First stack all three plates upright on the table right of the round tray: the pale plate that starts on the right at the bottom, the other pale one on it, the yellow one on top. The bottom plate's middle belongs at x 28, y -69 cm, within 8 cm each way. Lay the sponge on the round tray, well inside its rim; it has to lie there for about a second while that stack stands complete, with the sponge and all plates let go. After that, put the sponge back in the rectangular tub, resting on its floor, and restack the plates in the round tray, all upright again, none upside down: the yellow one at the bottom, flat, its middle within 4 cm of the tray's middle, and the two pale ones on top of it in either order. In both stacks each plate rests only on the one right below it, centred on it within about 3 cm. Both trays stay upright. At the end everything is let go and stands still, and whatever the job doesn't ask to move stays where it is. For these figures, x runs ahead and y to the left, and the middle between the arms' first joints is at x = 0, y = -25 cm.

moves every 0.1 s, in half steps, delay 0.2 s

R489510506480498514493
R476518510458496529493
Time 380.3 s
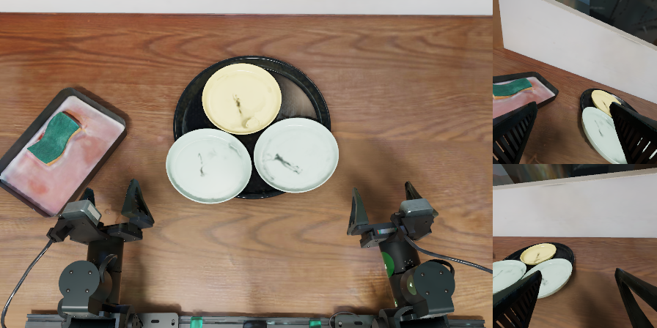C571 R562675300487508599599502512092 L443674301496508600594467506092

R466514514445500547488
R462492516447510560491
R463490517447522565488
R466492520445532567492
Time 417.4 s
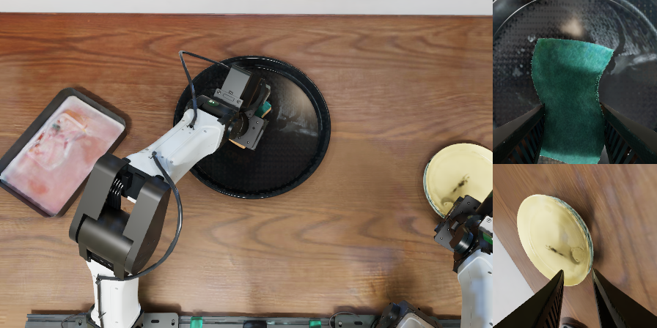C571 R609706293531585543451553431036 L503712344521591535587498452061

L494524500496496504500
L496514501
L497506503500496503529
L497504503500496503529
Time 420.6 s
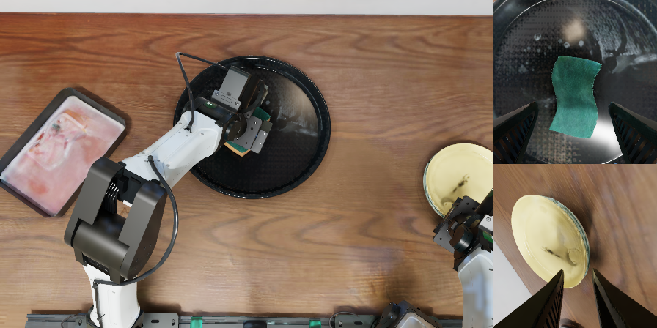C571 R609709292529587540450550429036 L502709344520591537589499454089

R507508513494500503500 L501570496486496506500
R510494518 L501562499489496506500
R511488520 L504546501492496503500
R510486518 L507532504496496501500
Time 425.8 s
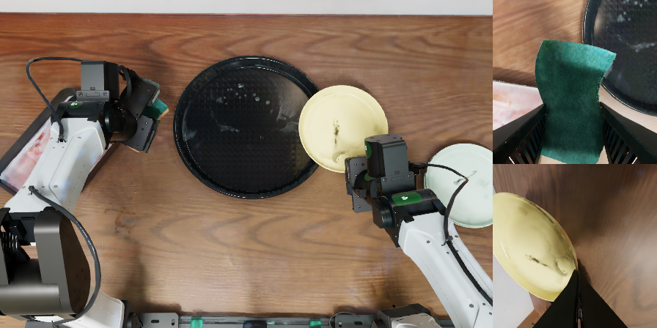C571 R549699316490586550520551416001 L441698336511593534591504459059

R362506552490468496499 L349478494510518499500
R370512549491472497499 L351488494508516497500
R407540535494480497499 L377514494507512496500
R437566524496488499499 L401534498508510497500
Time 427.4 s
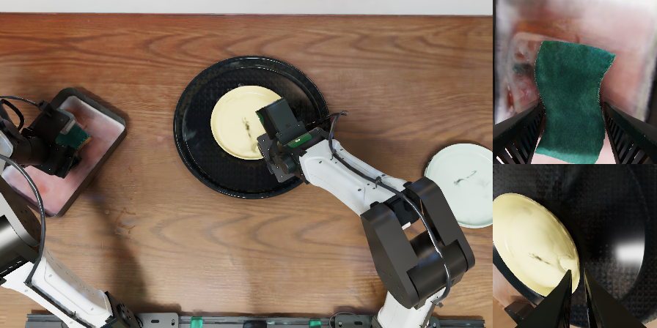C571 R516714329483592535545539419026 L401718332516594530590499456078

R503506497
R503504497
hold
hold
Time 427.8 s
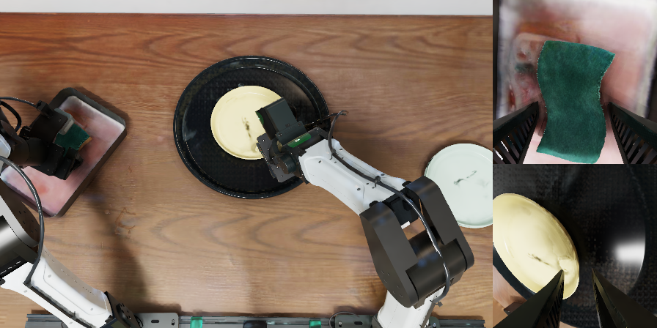C571 R516715329483592535545538419035 L400718332517593531589498455085

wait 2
R501482499504500504500 L499482501503500503500
R501462499509500506500 L499462501509500506500
R511424494517502511500 L500420497517498511500
R521386490524504515500 L501378493527498518500
R558388476527512515500 L517366463528498520500
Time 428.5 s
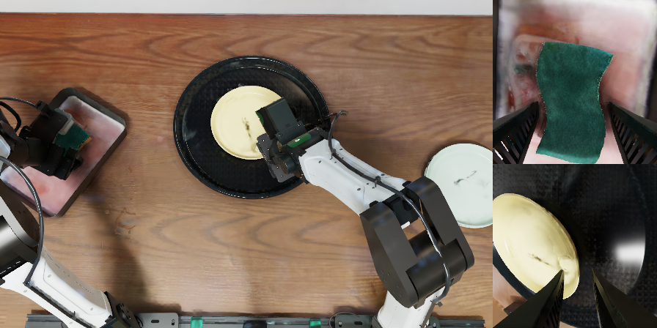C571 R516713329483592536544540420035 L401716332517593533589499455085

R596412465521520513500 L532382433523496517500
R634458450514528508500 L545424412513496510500
R648482444511534506500 L546452408510496507500
R651492438511538506500 L539474423506496503500
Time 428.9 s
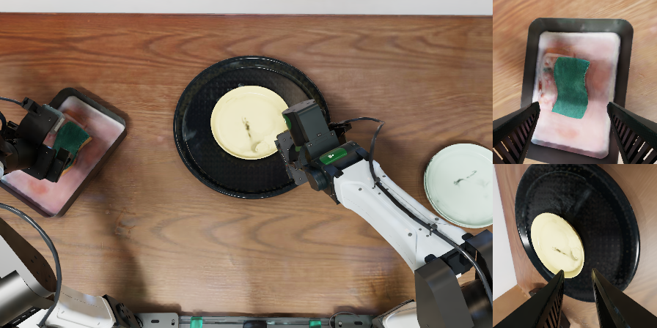C571 R526698325480585548536552423035 L403698326509589545589514456085

R649492440514540506500 L529482442504496504500
R648492441516546504500 L520490466
R648494441514548503500 L511496477
R647496440514552503500 L507498484
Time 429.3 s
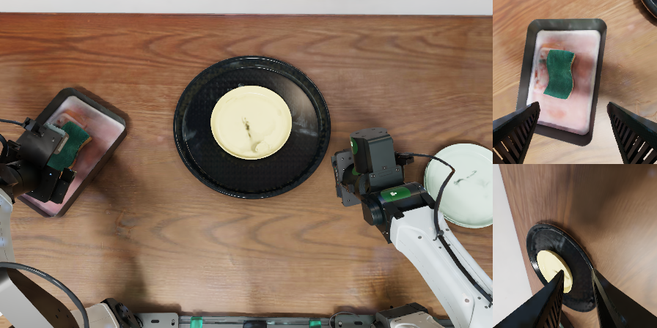C571 R552696316491582556516557419035 L408693316505587549589518459085

R648500435514556500500 L507500484
R645506433514558500500 L507500484
R642508433516560498500 L506498486
R635514437507558499500 L504496490
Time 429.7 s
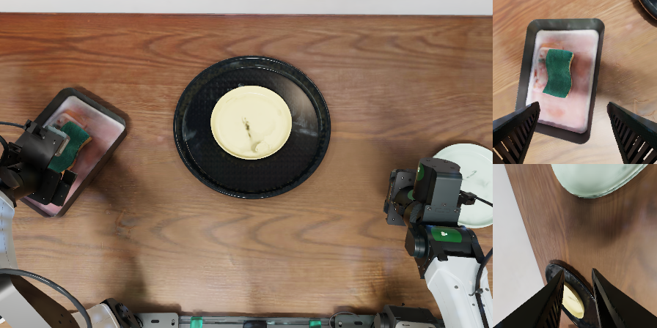C571 R579695307512577563488564424035 L409693315505587549589518459085

R625516441501554501500 L501498493
R592542456486540509500 L501502496
R561568467475526517500 L500502497
R530562484477512517500
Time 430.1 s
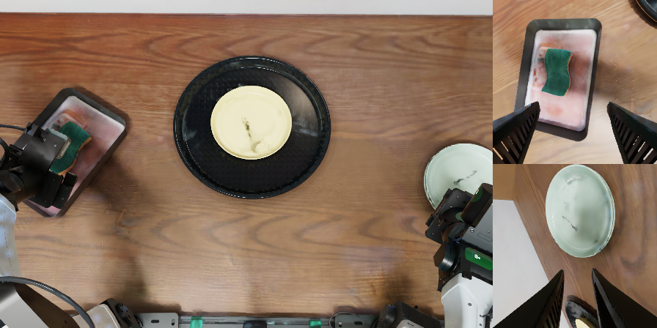C571 R603697297534575556462566435035 L409692314505587550589519459085

R517534500486504511500
R510504510
R509492511
R507486510507498499500
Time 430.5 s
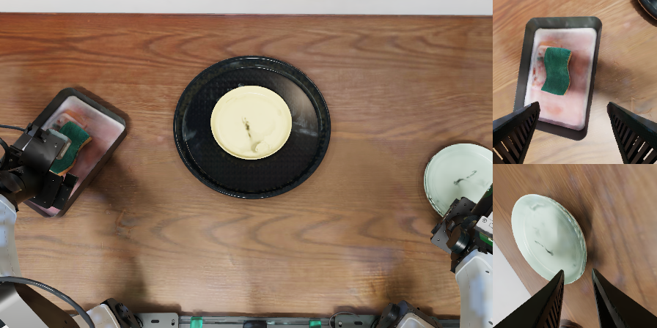C571 R608708292531586540450550429035 L409692313505587549589519459085

R506488508507498499500
R504488510507498499500
R504488510507498499500
R503490508506498500500
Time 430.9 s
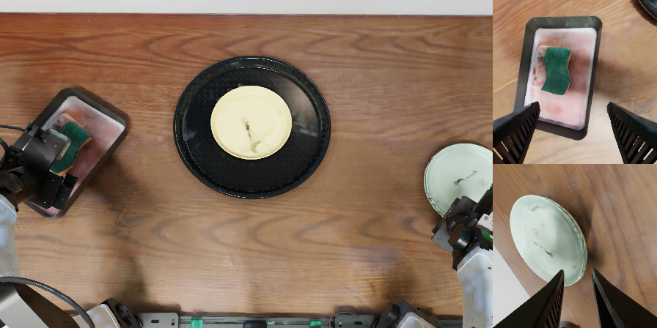C571 R608709293531587540450550429035 L409692313504587549589519459085

R501490507
R501492507
R501494504
R501496501
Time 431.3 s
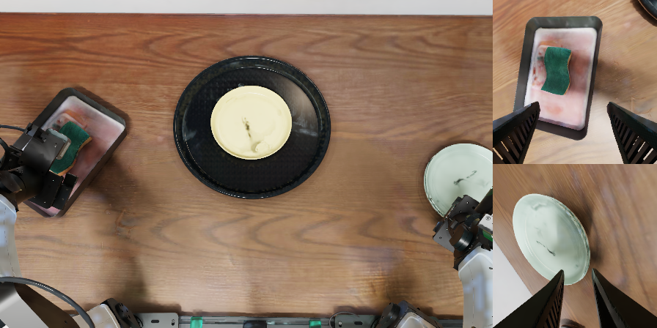C571 R609708293530586541450551430035 L409692313504587549589518459085

hold
hold
hold
hold
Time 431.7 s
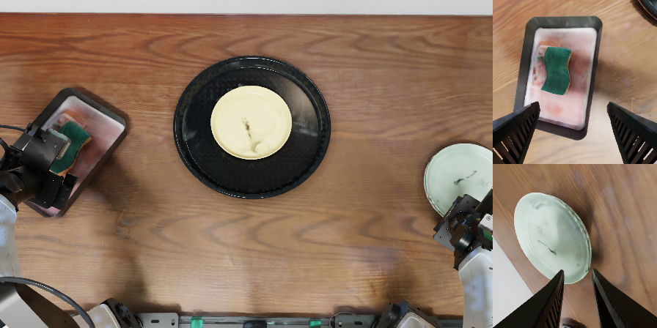C571 R609707294530586542451552430035 L409692313504587549590518459085

hold
R500508500496500501500
R501518499493500504500
R501532499487500507500
R500544497483500511500
R500546497482500513500
R500544497483500511500
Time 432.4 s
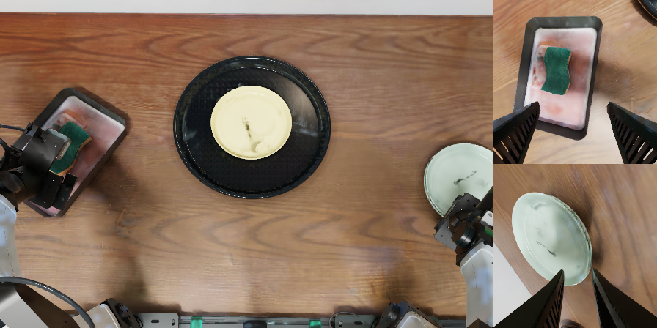C571 R609709294529587540450549429035 L409692313504587549590518459085

R499538496486500509500
R497532494487500507500
R497522494492500506500
R499516496493500504500
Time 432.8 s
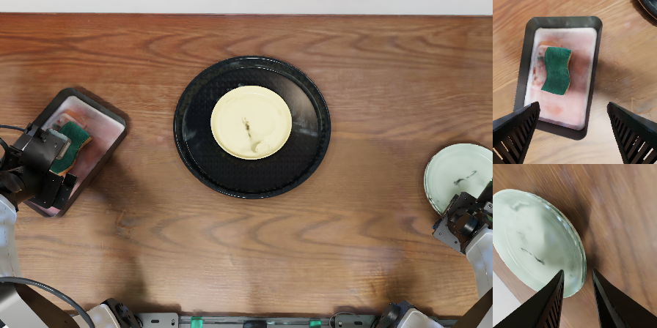C571 R610715294524591533447541426035 L409692313504587549590518459085

R497514494494500503500
R496514493494500503500
R496514493494500503500
R496514493494500503500
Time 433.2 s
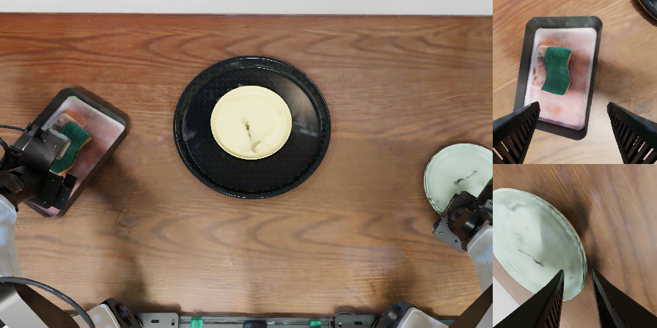C571 R610715295524592533447540425035 L409692313504587549590518459085

R496512493
R497508494
R499506496
R499504496
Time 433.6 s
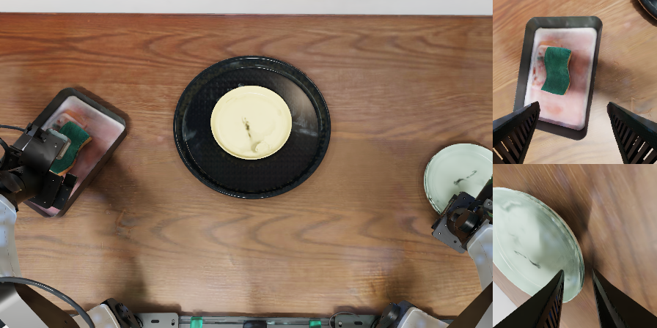C571 R610716294523592531447539425035 L409692313504587549590518459085

R499504496
R499502496
R499502496
hold
R497502497
R499502496
R499502496
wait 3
R497504497499500501491
R497506497499500501491
R499506499499500501469
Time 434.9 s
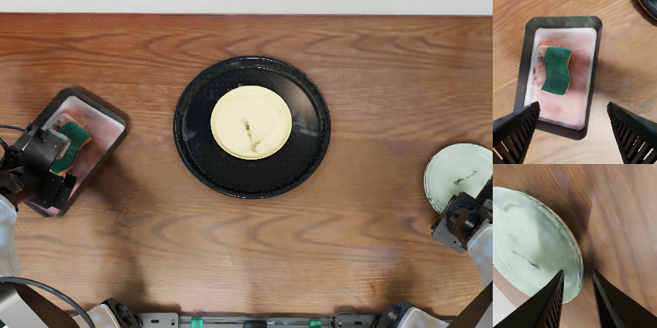C571 R610717294522592531447538424033 L409692313504587549590518459085

R499506499499500501473
R499504499499500501493
R499504499
R499504499
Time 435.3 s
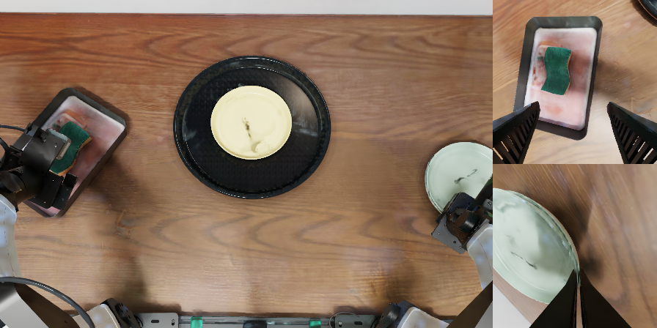C571 R609717294522592531447538424004 L409692313504587549590518459085

R499504499
R499504499
R499504499
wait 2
R500482500507500496496
R500462500514500491496
R492424506531496480496
R489386517545494469496
R455386540545476471496
R420412550534462480496
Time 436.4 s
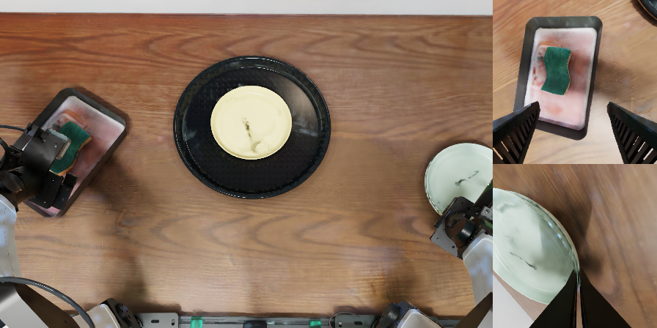C571 R608712292526589536449545427004 L409692313504587549590518459085

R380452556514446494496
R363470559501440499496
R355472565496438501496
R356460577497438500496
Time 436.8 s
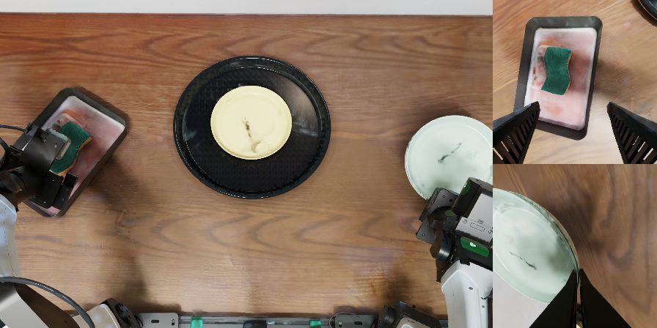C571 R590703299519583552474556421004 L409692313504587549590518459085

R356450586503442500496
R354452586504444499496
R352456582501450499496
R351458580499454499496
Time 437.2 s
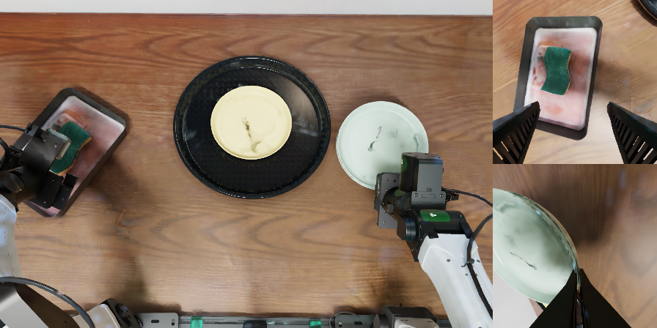C571 R565703308499588548505548412004 L409692313504587549590518459085

R348456580499458499496
R346456582499462499496
R348458580503466500496
R349460579507470501496
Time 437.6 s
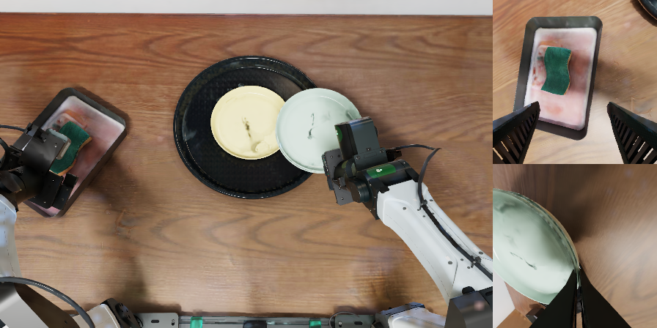C571 R543702316490592538528539412004 L409692313504587549590518459085

R375482565509478503496
R400500553510484504496
R439510536510492504496
R463506529510496504496
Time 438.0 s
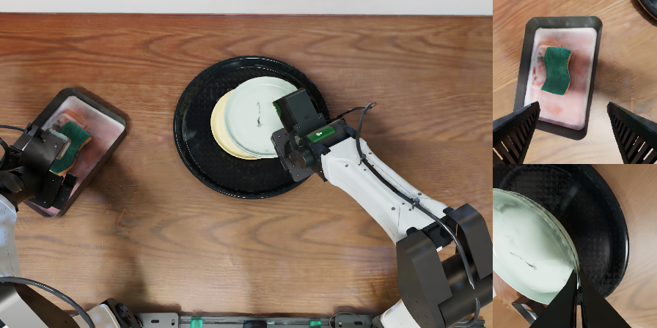C571 R521704325485594532544535417004 L409692313504587549590518459085

R476486524511500506496
R480476520511500506496
R482472519511500506496
R482472516510500504496
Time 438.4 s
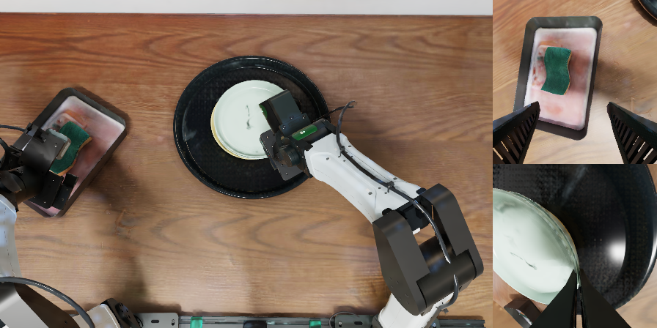C571 R518709327485594531546534418004 L409692313504587549590518459085

R482474516510500504496
R482474516510500504496
R485474516510500504496
R489476514509500503496
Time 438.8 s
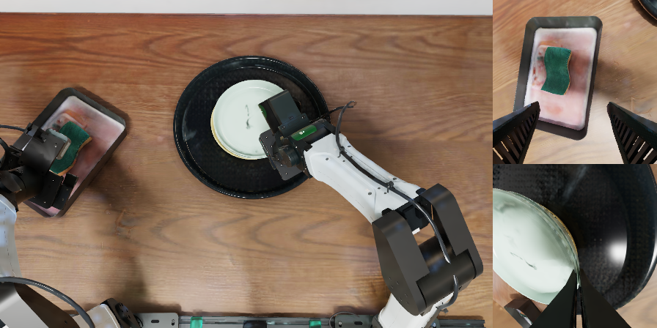C571 R517709327484594532546535419004 L409692313504587549590518459085

R492478511507502504496
R494484509
R496488504
R497488503
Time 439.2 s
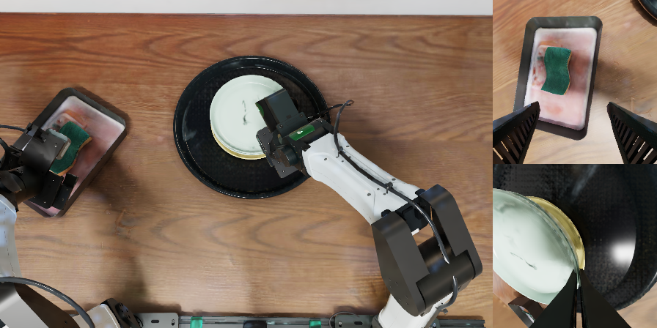C571 R516707329484593534546538419004 L409692313504587549590518459085

R499490501
R499490501
R499490501
R500492500
R500494500
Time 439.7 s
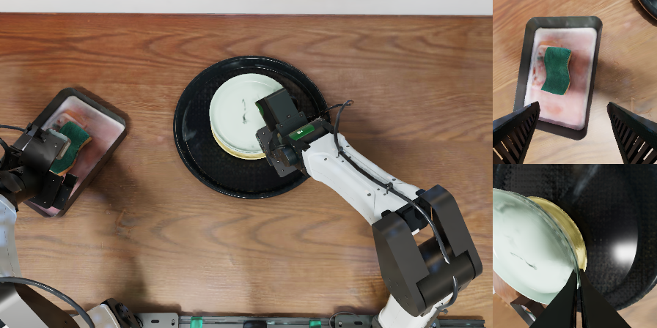C571 R515707329483592535545538419004 L409692313504587549590518459085

hold
hold
hold
hold
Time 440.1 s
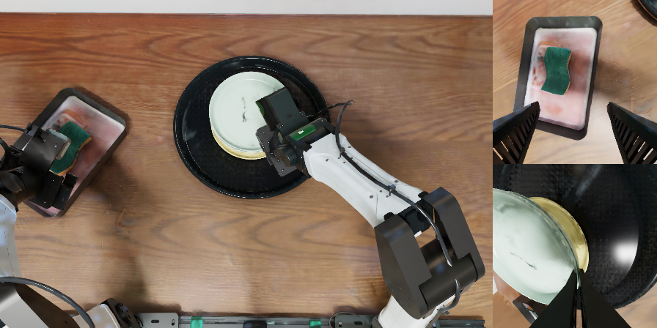C571 R515706330483592536545539420004 L409692313504587549590518459085

R500512500497500497496
R500522500494500497496
R500534500491500494496
R500548500487500493496
R503558497486500492496
R506564491483500492496
R507552490486500492532
R506540491487500493532
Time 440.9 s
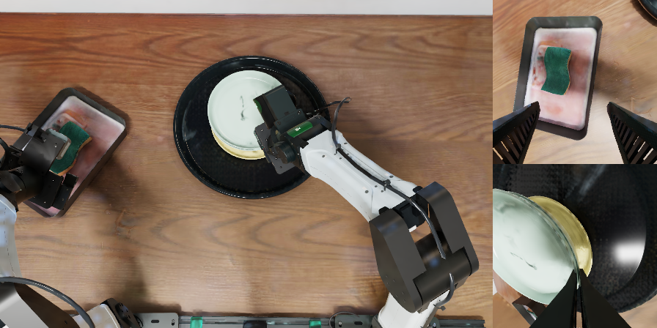C571 R515707331483592535545538419004 L409692313504587549590518459085

R506536491489500494519
R508544486487500493500
R511546483487500493500
R510546482487500493500
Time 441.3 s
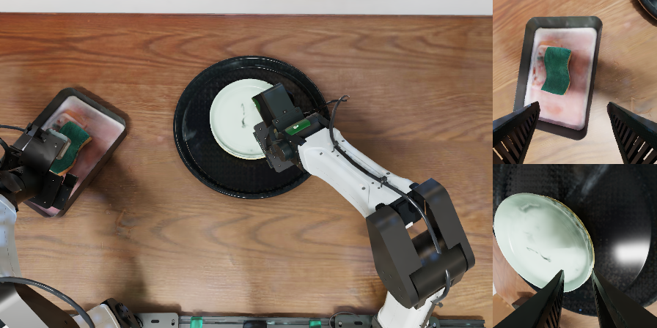C571 R514707332483592535545539420035 L409692313504587549590518459085

R510540484487500493500
R508530486491500494500
R504516493
R501506496
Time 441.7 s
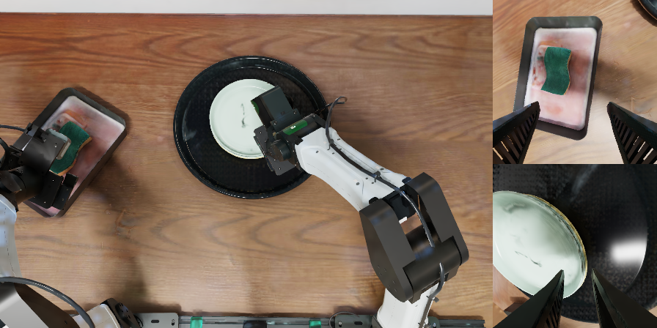C571 R515712330486594530546533418035 L409692313504587549590518459085

R501506496
R501506496
R501504496
R501504496
R503504497
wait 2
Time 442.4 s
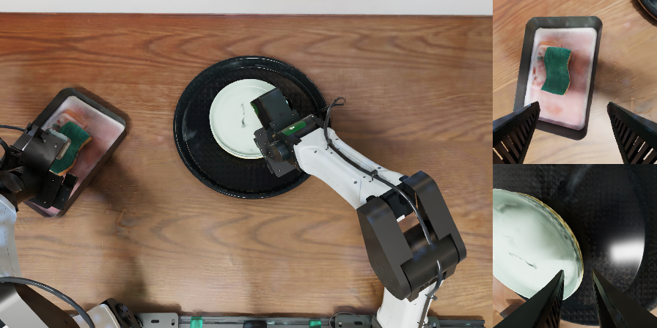C571 R515713330486595530546533418035 L409692313504587549590518459085

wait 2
R500482500503500503500
R500464500507500504500
R503428494516500510500
R506388491524500515500
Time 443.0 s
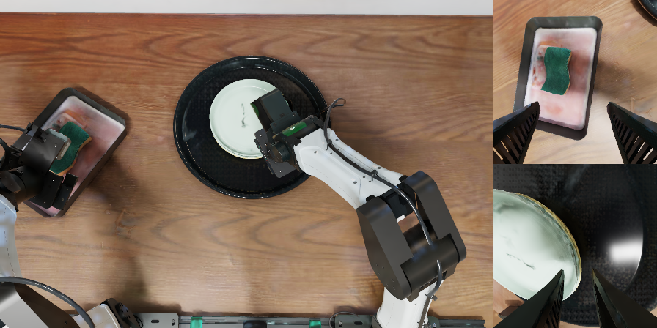C571 R515713329487595529546532417035 L409692313504587549590518459085

R518374467528500517515
R534384443526500514515
R542420426517500511517
R541442428514500508511
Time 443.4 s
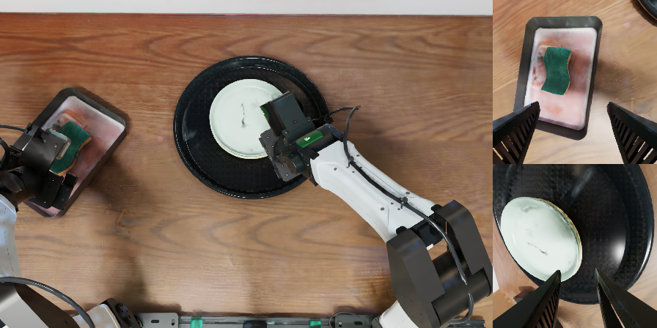C571 R519699323481590539544543421049 L409692313504587549590518459085

R532460445510500507509
R522468460509500506500
R511476477507500504500
R506482489
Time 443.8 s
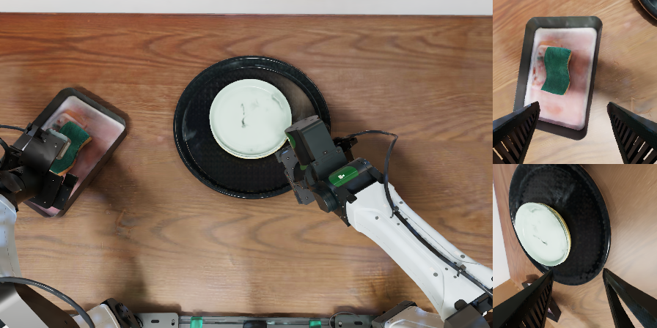C571 R525693313478587544543549424064 L409692313504587549590518459085

R501482496
R500482497
R500482497
R500482497
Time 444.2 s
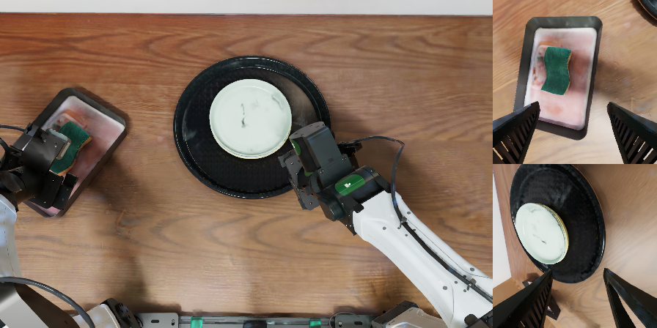C571 R525693312478587544543549424064 L409692313504587549590518459085

R500484497
R501492499
hold
hold
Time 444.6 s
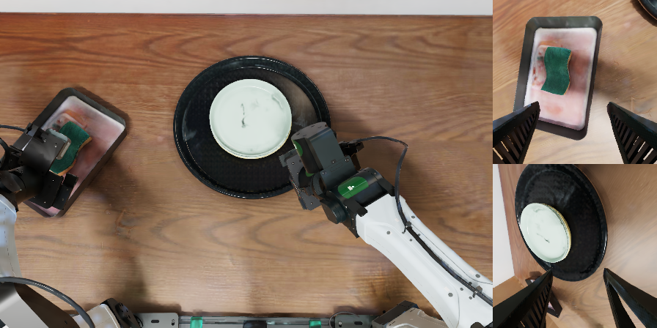C571 R525691312477586546542551425064 L409692313504587549590518459085

hold
hold
hold
hold
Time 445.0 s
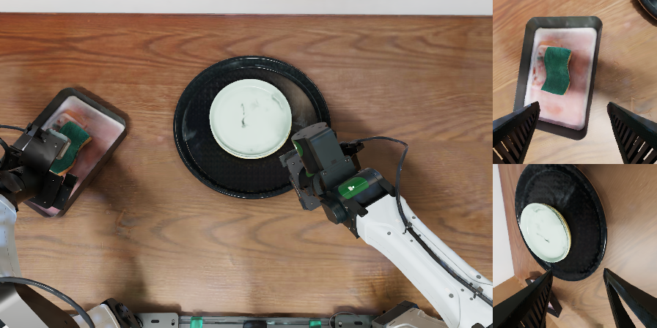C571 R525691312477586546542551425064 L409692313504587549590518459085

hold
hold
hold
hold
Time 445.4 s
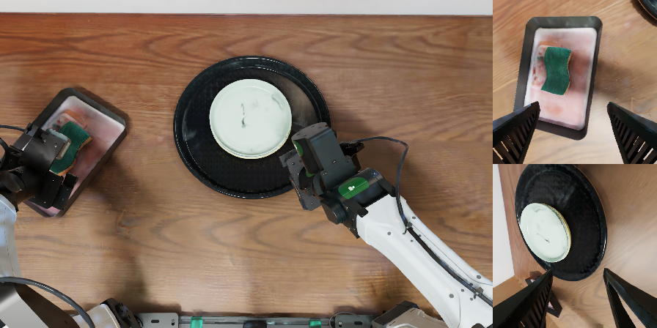C571 R525691312477586546542551425064 L409692313504587549590518459085

hold
hold
hold
hold
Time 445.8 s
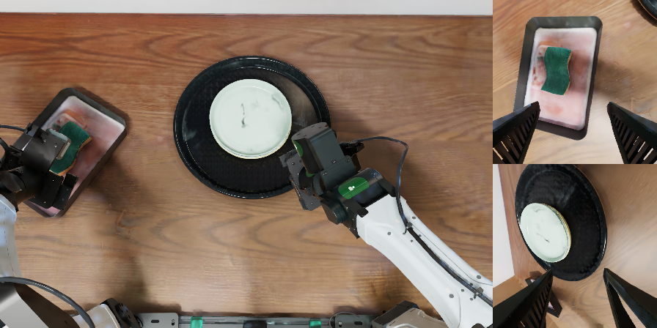C571 R525691312477586546542551425064 L409692313504587549590518459085

done
